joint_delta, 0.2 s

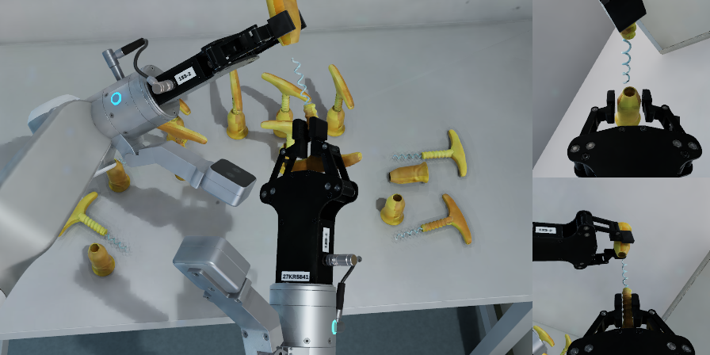R joints 34 18 -60 -113 -1 50 -55, 508 -45 359, 93 -5 35, -27 -76 59, 10. L joints -69 18 63 -47 67 -28 61, 585 -20 414, 12 -84 53, 69 -32 -65, 29. Camera 149 1 870, 52 -1 -85, -1 -100 1

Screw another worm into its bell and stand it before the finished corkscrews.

R507491503509502504501490 L500500500500500500500471
